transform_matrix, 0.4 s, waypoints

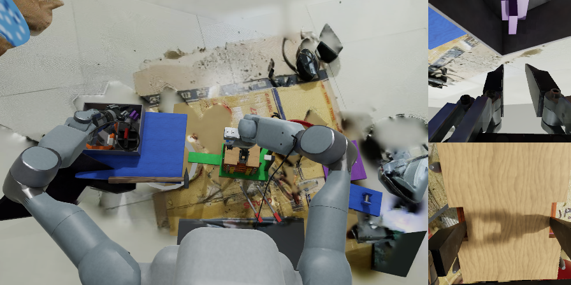R 502 -86 156, 1 1 -100, 100 -5 1, 84. L 641 399 246, 61 -34 -71, 48 88 0, 22. Camera 71 31 1518, 33 1 -95, 6 -100 1
right matrix: 0.048 0.999 0.010 0.502 0.999 -0.048 0.007 -0.086 0.007 0.010 -1.000 0.156; gripper: 0.084
left matrix: -0.624 0.482 0.615 0.641 0.340 0.876 -0.341 0.399 -0.703 -0.004 -0.711 0.246; gripper: 0.022

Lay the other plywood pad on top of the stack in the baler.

right matrix: 0.048 0.999 0.014 0.502 0.999 -0.049 0.011 -0.088 0.011 0.013 -1.000 0.143; gripper: 0.043
left matrix: -0.625 0.482 0.615 0.641 0.340 0.876 -0.341 0.399 -0.703 -0.004 -0.711 0.247
